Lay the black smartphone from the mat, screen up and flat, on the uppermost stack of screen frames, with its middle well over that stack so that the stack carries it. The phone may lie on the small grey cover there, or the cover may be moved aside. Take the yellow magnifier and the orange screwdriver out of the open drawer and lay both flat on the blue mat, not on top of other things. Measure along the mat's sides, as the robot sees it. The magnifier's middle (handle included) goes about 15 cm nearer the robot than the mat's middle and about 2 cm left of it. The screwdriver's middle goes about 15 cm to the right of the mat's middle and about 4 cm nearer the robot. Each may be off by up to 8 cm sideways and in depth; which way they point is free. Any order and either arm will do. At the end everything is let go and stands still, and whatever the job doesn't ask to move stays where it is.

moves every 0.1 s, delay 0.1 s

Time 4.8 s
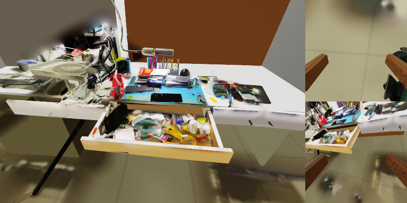C536 R636593296465543583592530523072e688553164 L400731214500599515600500501072e396615140

B520502504
B520502504
B519502504
B519502503
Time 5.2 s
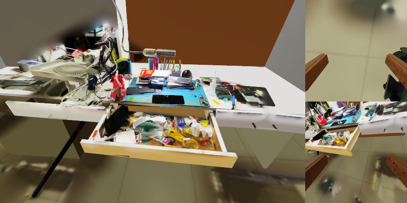C536 R629594299466543584593530522072e681554166 L393732220500599515600500500072e388616146

B519502503
B519502503
B519502503
B519502504
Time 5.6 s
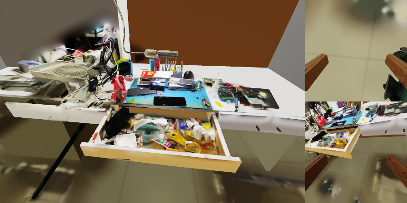C535 R632594302464543583592530524072e686554170 L397732217500599515600500503072e394616143

B519502503
B520502503
B520502503
B520502504
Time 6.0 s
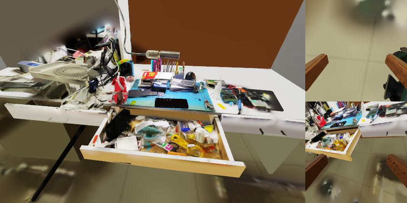C535 R633592305465543583592530523072e686551172 L398730222500599515600500502072e394614148

B520502504
B519502504
B519503503
B519503503
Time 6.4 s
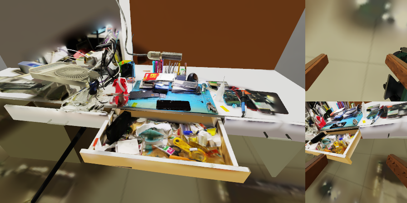C535 R632593300465543584593530523072e684553167 L396731218500599515600500501072e392615144

B519503503
B519502503
B519502504
B519502504
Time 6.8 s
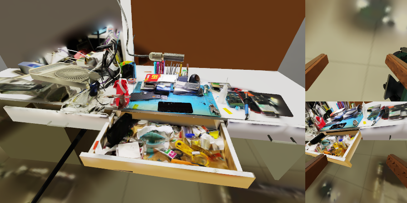C534 R632593302465543583592530524072e685552170 L397731219500599515600500502072e393614145

B520502503
B520502503
B520502503
B520502503
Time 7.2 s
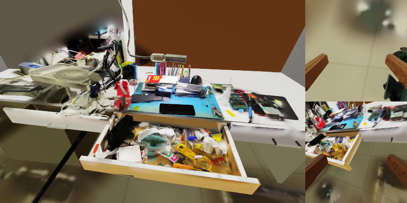C535 R630594302464543583592530524072e684553170 L395732218500599515600500503072e392616143

B519502504
B519502504
B519502503
B519502503
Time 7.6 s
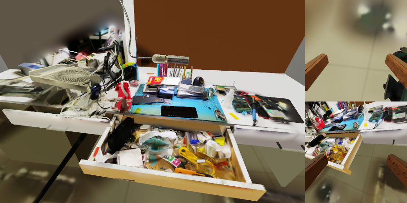C535 R628589304465543583592530524072e682549172 L393727220500599515600500502072e390611146

B519502503
B519502503
B519502504
B520502504
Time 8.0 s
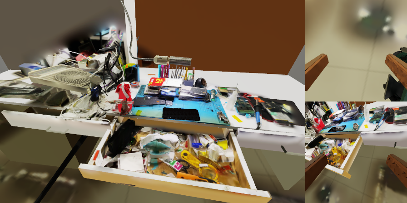C535 R631592303465543583592530524072e685552171 L396730219500599515600500502072e393614145

B520502503
B520502503
B520502503
B519502503
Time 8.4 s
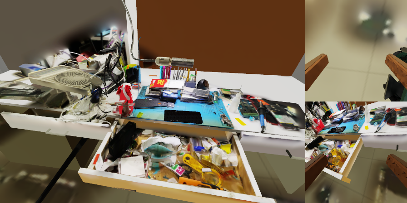C535 R630592301464543583592530524072e684551168 L395730217500599515600500502072e391613142

B519502504
B519503504
B519503503
B519502503
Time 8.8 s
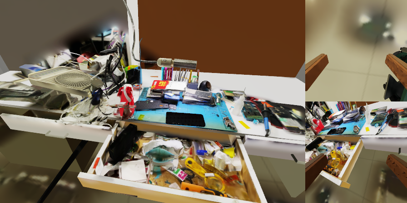C535 R632592305464543583592530524072e686552172 L397730221500599515600500502072e394614147

B520502503
B520502503
B520502504
B519502504
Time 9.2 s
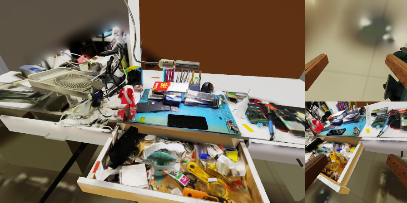C534 R632590302464543583592530524072e686550170 L397728218500599515600500502072e394612144

B519502504
B519502503
B519502503
B520502503
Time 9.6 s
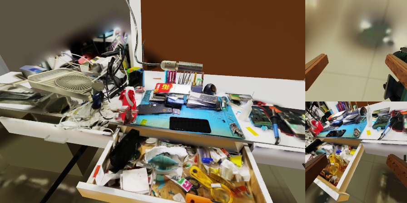C535 R628591304464543583592530525072e683551172 L393729218499599515600500503072e391613143

B520502503
B520502504
B519502504
B519502503
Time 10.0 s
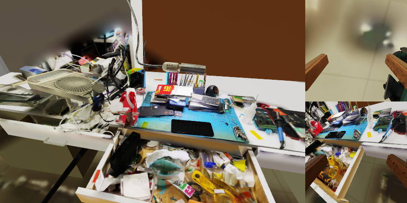C535 R629592303465543584593530523072e681552170 L392730222500599515600500501072e388614148

B519502503
B519502503
B519502503
B519502504
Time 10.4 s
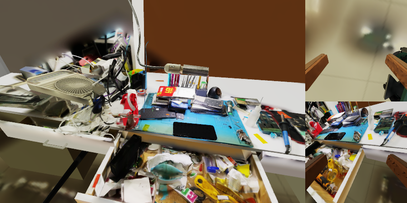C535 R630594302464543583592530524072e684554170 L395732218500599515600500502072e392616144

B519502504
B520503503
B520503503
B520502503
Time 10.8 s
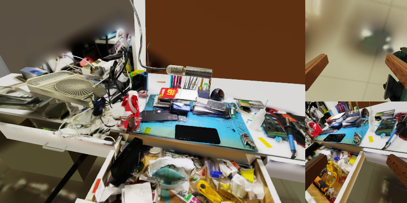C535 R630593306465543583592530523072e683553174 L395731224500599515600500502072e391615150

B520502504
B519502504
B519502504
B519502503
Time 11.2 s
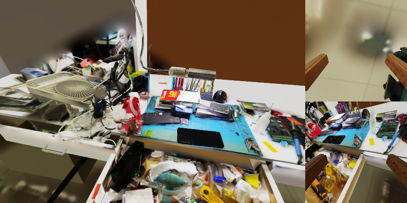C536 R631592301465543583592530523072e683552168 L395730219500599515600500501072e391614145

B519502503
B520502503
B520502503
B520502503
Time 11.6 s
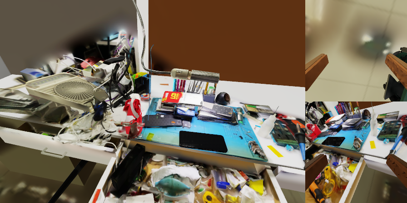C535 R633592301465543583592530523072e686552169 L398730218500599515600500502072e394614144

B520502504
B519502504
B519502503
B519502503
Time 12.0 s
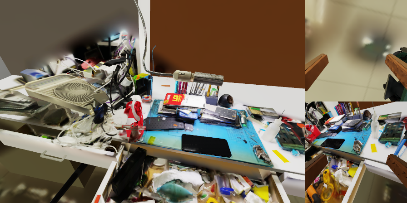C535 R633594304464543583592530525072e688554172 L399732218499599515600500503072e396616143

B519502503
B519502503
B520502504
B520502504
